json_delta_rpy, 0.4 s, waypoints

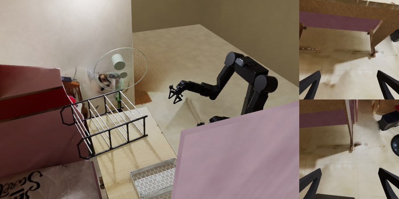R 635 -260 5, 66 13 -74, 6 -99 -12, 99. L 627 249 14, 71 -4 -70, 6 -99 11, 99. Base. Camera 1397 1521 1331, -25 -79 -56, -95 30 0

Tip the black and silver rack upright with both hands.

{"right": {"position": {"x": 60.7, "y": 13.4, "z": 136.7}, "rotation": {"roll": 3.0, "pitch": 8.6, "yaw": 4.8}}, "left": {"position": {"x": 38.0, "y": -42.5, "z": 129.1}, "rotation": {"roll": -8.6, "pitch": 5.9, "yaw": 0.9}}, "base": {"forward": 0.0, "left": 0.0, "turn_left": -0.1}}
